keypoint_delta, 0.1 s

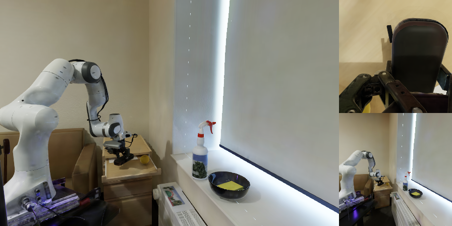R -333 506 1262, 7 98 16, -91 0 42, 63. Camera 479, 0 13 99, 100 -1 0

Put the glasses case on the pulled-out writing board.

R496509470466500512538501482
